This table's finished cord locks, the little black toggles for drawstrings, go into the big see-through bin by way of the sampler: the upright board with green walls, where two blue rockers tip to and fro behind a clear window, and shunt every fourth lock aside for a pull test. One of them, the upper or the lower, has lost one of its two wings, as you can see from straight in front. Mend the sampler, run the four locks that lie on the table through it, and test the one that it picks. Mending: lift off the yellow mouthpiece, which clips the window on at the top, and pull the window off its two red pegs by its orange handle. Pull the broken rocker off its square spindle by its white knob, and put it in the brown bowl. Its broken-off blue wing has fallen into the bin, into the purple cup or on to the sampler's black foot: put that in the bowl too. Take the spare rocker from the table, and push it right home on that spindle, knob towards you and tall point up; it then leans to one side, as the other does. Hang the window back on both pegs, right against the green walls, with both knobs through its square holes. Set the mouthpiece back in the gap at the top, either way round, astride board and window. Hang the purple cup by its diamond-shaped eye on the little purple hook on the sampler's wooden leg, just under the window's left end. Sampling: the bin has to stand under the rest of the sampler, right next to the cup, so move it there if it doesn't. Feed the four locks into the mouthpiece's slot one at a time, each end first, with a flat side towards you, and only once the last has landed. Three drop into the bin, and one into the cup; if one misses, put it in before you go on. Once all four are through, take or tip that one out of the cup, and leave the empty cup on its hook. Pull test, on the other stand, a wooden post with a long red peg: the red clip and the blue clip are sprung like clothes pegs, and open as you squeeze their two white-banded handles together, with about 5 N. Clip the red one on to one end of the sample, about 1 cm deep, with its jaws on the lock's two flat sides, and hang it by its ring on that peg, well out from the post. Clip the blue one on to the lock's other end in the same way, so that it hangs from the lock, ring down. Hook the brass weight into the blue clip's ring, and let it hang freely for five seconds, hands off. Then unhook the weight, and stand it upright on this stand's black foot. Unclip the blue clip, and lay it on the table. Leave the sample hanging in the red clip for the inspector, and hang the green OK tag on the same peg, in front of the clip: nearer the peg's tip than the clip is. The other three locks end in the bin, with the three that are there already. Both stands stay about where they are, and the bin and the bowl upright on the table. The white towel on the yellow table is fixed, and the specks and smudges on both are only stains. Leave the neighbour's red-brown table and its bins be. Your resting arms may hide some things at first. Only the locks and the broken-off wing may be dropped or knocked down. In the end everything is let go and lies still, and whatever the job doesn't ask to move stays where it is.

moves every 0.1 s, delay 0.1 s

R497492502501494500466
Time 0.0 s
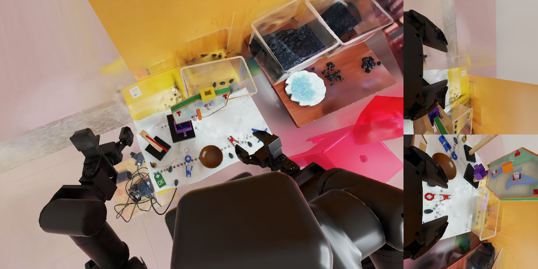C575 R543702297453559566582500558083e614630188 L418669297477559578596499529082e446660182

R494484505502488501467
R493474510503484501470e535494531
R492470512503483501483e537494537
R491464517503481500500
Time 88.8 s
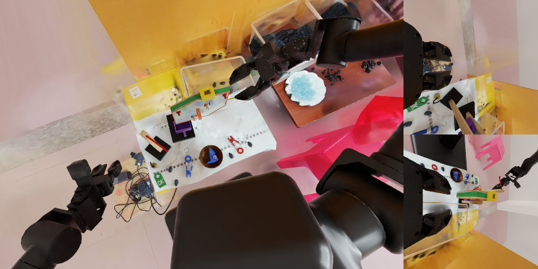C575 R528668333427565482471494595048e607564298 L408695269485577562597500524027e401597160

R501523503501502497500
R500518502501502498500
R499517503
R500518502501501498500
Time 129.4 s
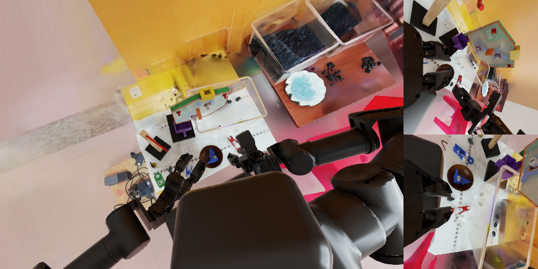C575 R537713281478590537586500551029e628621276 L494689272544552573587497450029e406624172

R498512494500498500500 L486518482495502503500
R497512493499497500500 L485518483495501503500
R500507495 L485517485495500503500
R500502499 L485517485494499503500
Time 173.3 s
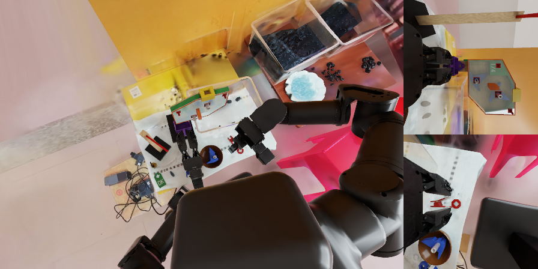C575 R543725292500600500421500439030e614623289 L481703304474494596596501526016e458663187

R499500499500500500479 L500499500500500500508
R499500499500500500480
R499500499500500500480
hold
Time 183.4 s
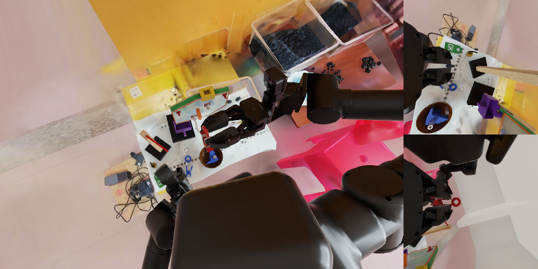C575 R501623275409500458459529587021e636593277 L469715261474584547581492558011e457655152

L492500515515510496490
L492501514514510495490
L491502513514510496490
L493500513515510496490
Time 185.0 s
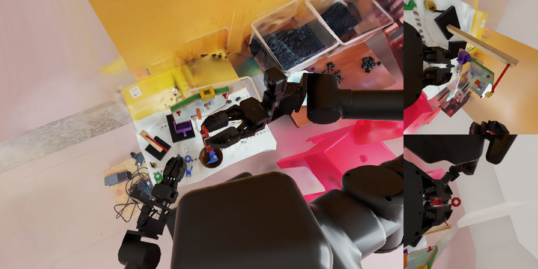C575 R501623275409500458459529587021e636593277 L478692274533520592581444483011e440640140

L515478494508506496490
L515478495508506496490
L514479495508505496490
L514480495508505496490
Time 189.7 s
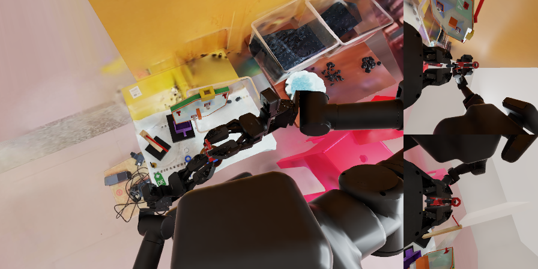C575 R503639270409500458460530587021e634600278 L508657266572452550541471413011e450655157

R500507498
R501507499
R500505499
R500502499
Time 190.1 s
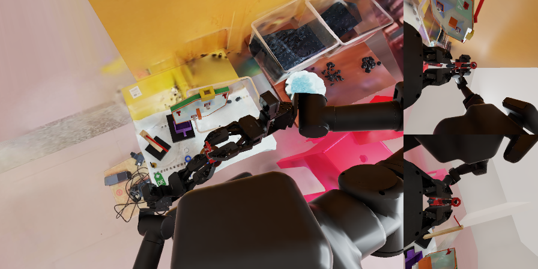C575 R503642270409500457459530586021e634601278 L508657266572452550541471413011e450655157

hold
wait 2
R501498496500500500531
R502497492499500500531
R501497493499500500528
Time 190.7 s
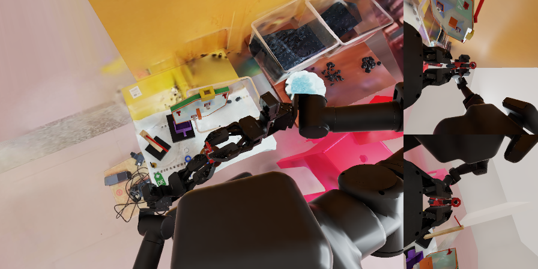C575 R503642269409500458460530586032e634601278 L508657266572452550541471413011e450655157

R500499497500500500512
R499496500497502507500
R498492502494505514500
R499495503492506516500
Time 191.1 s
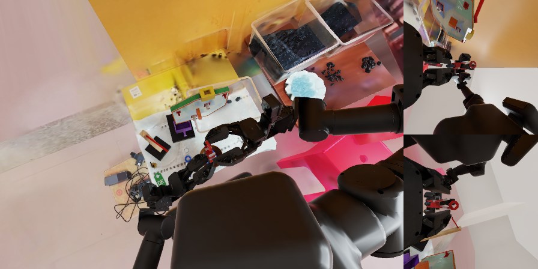C575 R503639268409492460459529587051e633603278 L508657266572452550541471413011e450655157

R499496504491505516500
R499496504491505516500
R498496504492506516500
R498496504492506516500
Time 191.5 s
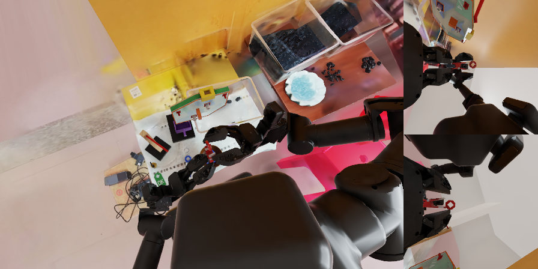C575 R503636270411466469459529587051e628616279 L508657266572452550541471413011e450655157

R499495504492505516500
R499499502495503509500
R499502500
hold
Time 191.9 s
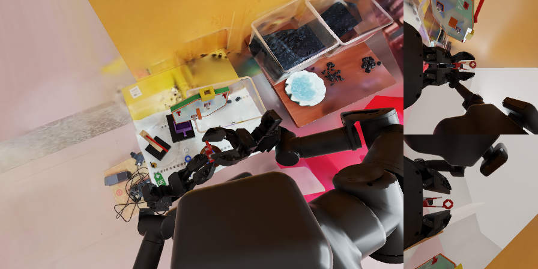C575 R502634271417449478459529586051e623627277 L508657266572452550541471413011e450655157

hold
hold
R500501504497500499460
R500501507494500499460
R500501504495500499460
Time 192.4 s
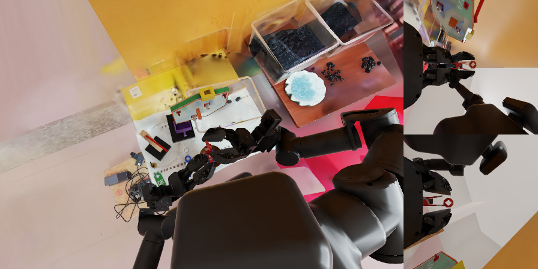C575 R502635272416449480460532586037e623627277 L508657266572452550541471413011e450655157

R500500500498500499471
R500499499499500500471
R500499499499499500471
hold
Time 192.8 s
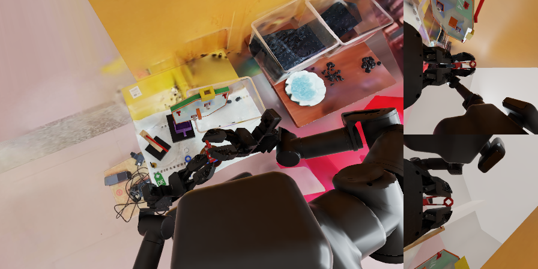C575 R502635273416449481460535585030e623627277 L508657266572452550541471413011e450655157

hold
hold
hold
L500500500500500500531
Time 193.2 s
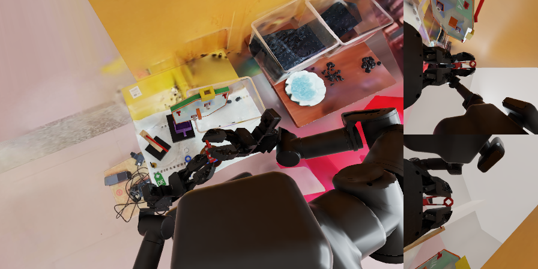C575 R502635273416449482460535585030e623627277 L508657266572452550540471413011e450655157

L500500500500500500531
L500500501500500500527
L500500501500500500512
hold
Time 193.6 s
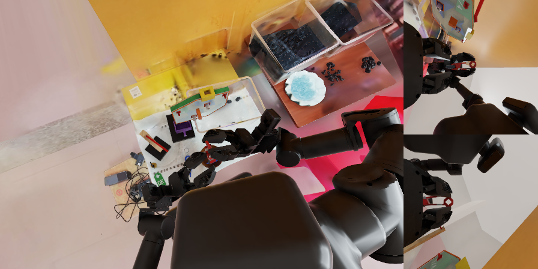C575 R502635273416449481459535584030e623627277 L508657266572452550540471413039e450655157

hold
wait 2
R497493503501502500490 L489507493
R494485506502504501490 L479515485500499501500
R495485505502503501490 L480515487
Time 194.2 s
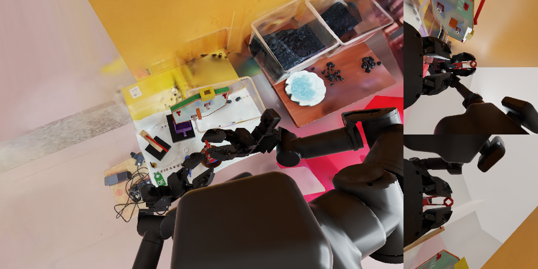C575 R501634273416449482461535585030e623627277 L505658264572452550540471413041e449655157

R492500501503508502490 L480517490495496506500
R488513497505513502490 L475520492492493510500
R491514497502510501490 L481515492494495508500
R492516499503510501490 L483514494494495509500
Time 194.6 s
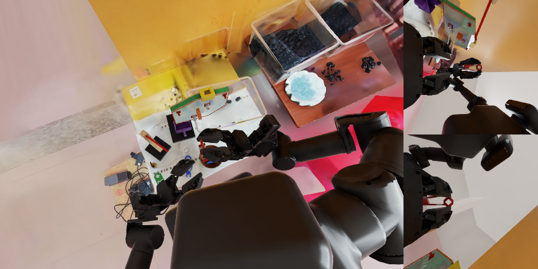C575 R498633273415448489471529591030e620632276 L496666261573462557548469418041e443650151

R488518497505513502490 L479518495492493512500
R486522496505515502490 L473522493490492515500
R488522498505515502490 L474522493489492515500
R489521499504515501490e479524485 L475522493489492515500
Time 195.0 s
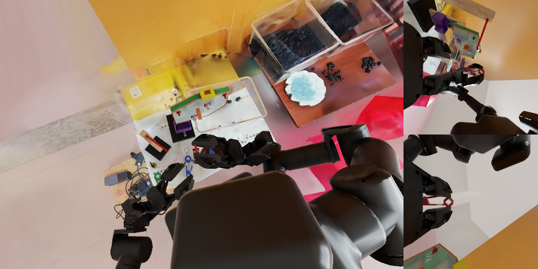C575 R493640271416446500487521597030e614642270 L487674260571482569562470428041e437642145

R488520499504515500490e479521486 L476522493489492514500
R488518497505515500490 L477521494490493513500
R488517498504516500490 L477521495491493513500
R488516500504518499490e485517477 L479520496491494512500e492483492
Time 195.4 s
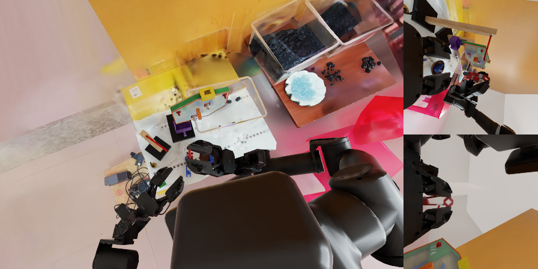C575 R488646269418444513507514599030e606651262 L476683259563506578576474441041e429632140

R488515501504519498490e485513480 L481520496492495510500e494486493
R488511501504519497490 L481519498493495509500
R489509500503519496490 L481519499493495509500
R491505501502520497490e494507482 L483517499494496509500
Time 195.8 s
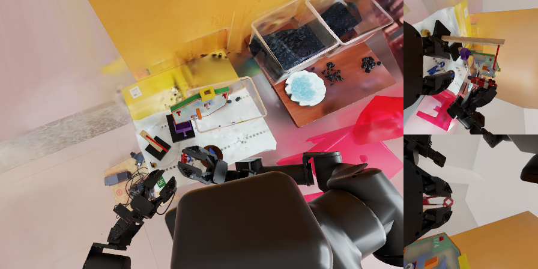C575 R483651268422445530532506594030e601657253 L467691258553524581584479450041e426626138

R491503501502520497490e491505493 L484517499494496508500
R488501500502515497490 L486517500495497507500
R487499501502510498490 L486516501495497506500
R489500506501506499490e488502509 L486515502496497506500
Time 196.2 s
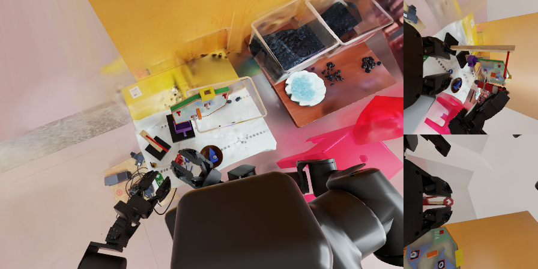C575 R478652268429447546555500584030e597659248 L461699259545536581589485457041e424624138

R490501508e488500520 L486514503496497506500
R489500506 L487513503496498505500
R489502505 L488513503497498505500
R493502503e491498517 L488513503497498505500
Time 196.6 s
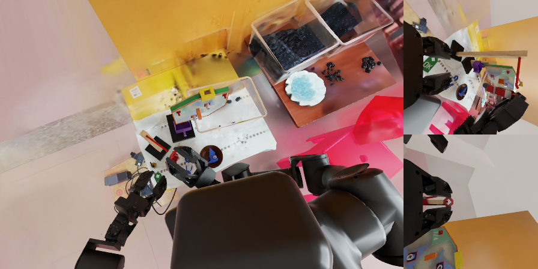C575 R474652271431447549558500582030e593660252 L455704260539544581592490461041e423625139

R497501501e494496521 L490514501497498504500
R499500498 L490512502497498504500
L490512502497498504500
Re496496513 L491510502497498504500
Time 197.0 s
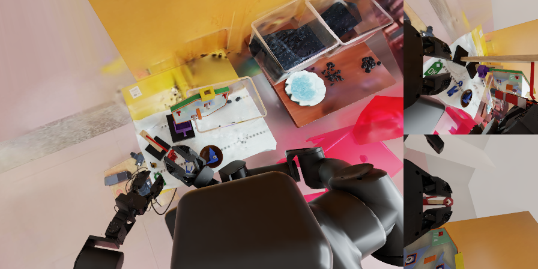C575 R473652272431447549558500582030e591659257 L451709260534549580593493464041e423626140

Re495496517 L492510502497498504500
R498500499 L496506501
L497504502499499502500
L497506501
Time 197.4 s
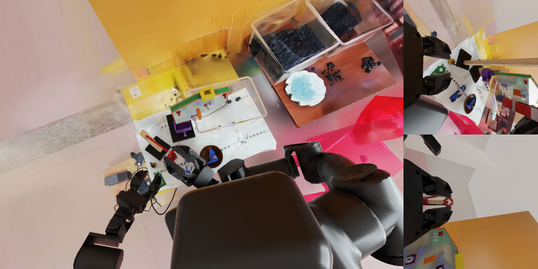C575 R473652272431447549558500582030e590658262 L447713261529554579594497467041e423627142

Re497497509 L497506501499499502500
Re496497511 L498504500
L498503501
L497504501499500501500
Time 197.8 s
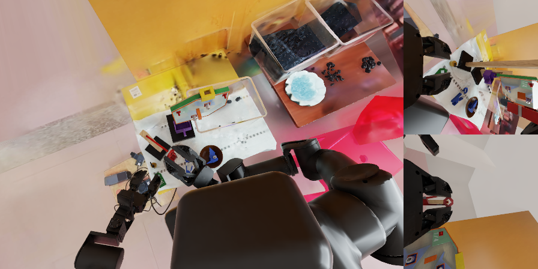C575 R473652272431447549558500582030e589657264 L445715262527556579595499469041e423628142

L496506501498500502500
L498504501
hold
hold
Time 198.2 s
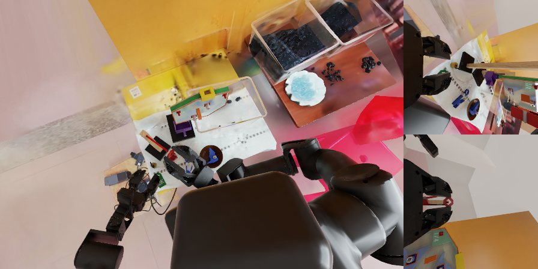C575 R473652272431447549558500582030e589657264 L444717262526557578595500469041e423628143

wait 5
R495500504501501499490
R490501508502503498490
R488501508502502499490
R490503508
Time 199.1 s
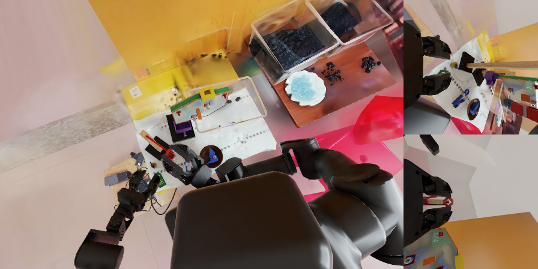C575 R471653273431447550559498580030e587657264 L444717262526557578595500469041e423629143

R489503510
R487501510
R488499509
R491500507
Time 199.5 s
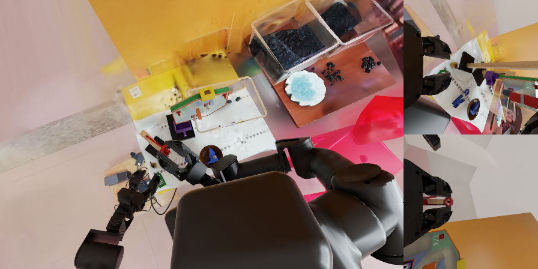C575 R467654276431447550560497580030e583658265 L444717262526557578595500469041e423629143

R495500504
R495500504
R494500504
R493499505
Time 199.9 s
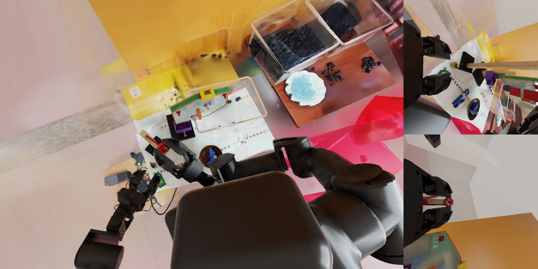C575 R464654278431447549560497580030e581658266 L444717262526557578595500469041e423629143

R496499503e494498505
R498502502e495498504
R499505499
R500504499
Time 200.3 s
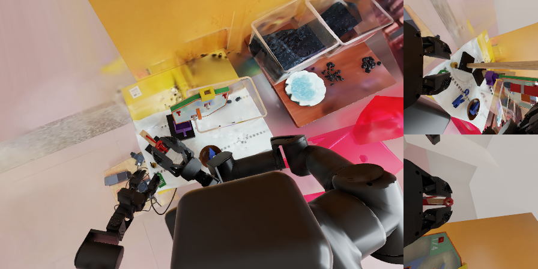C575 R463654280431447550560497580030e579657267 L444717262526557578595500469041e423629143

hold
hold
hold
R500501499500500500518
R500501500500500500518
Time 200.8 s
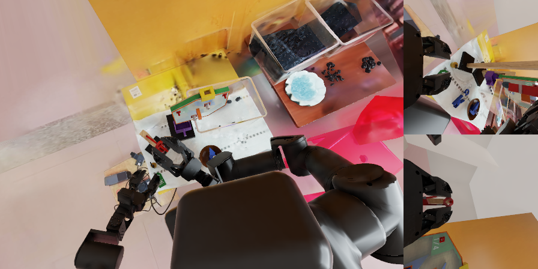C575 R463654280431447550560497580030e579657267 L444717262526557578595500469041e423629143

R500500500500500500516
R500500500500500500508
R499501499
R499501499
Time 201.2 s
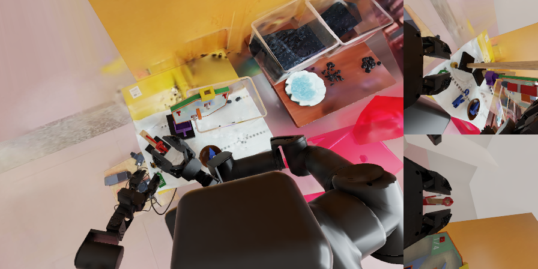C575 R463655280431447550560497580046e579657267 L444717262526557578595500469041e423629143

R500500500
hold
R511509493
R521516485
R518518486
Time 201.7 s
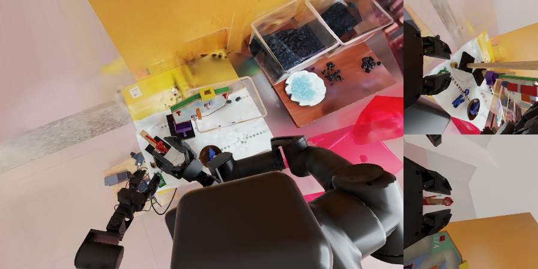C575 R464655279432446549560497580046e579657267 L444717262526557578595500469041e423629143

R517520488502498495500
R520523486504496492500
R515518490503497493500
R505511493504496491500
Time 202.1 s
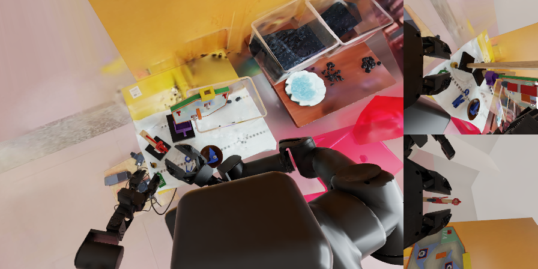C575 R472663273427449546558491581046e585657265 L444717262526557578595500469041e423629143

R501510497507494487500
R503513499509494484500
R502511499509494484500
R502510498508493485500
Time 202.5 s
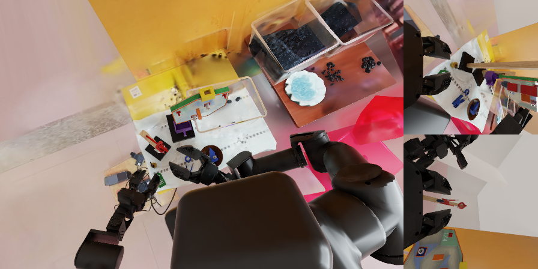C575 R474669272416459536549474584046e594653269 L444717262526557578595500469041e423629143

R502510498508493485500
R502510498509493484500
R502510498509493485500
R502510499508494485500
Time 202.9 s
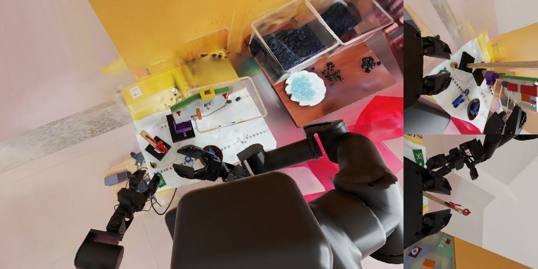C575 R474675270405477523531455583046e604645275 L444717262526557578595500469041e423629143

R502511499508494484500
R502510498508493485500e511478516
R502510499509493485500e508479516
R502511498509493484500
